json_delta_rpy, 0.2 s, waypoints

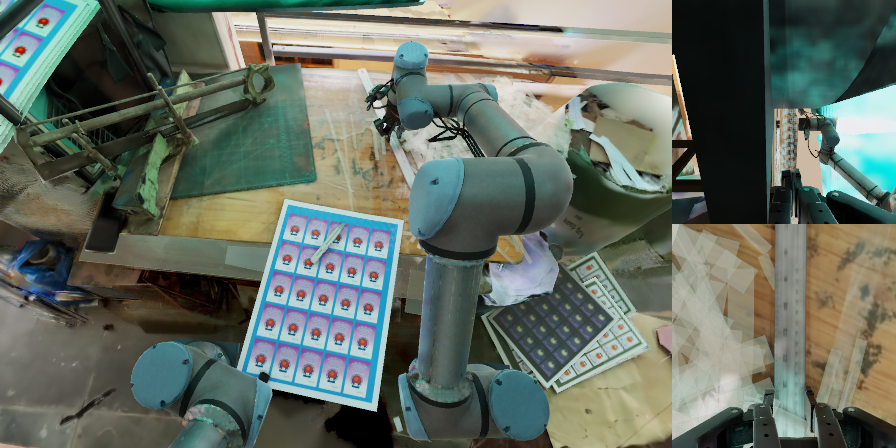R 715 -117 14, 0 0 -100, -38 93 0, 30. L 4 171 20, 93 -37 3, -3 1 100, 3. Camera 17 9 965, 38 2 -92, 8 -100 1

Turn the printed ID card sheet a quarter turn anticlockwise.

{"right": {"position": {"x": 0.2, "y": -0.1, "z": 0.1}, "grip": 0.00}, "left": {"position": {"x": 26.9, "y": -18.6, "z": 1.6}, "rotation": {"roll": -0.4, "pitch": -0.6, "yaw": 11.6}, "grip": 0.00}}
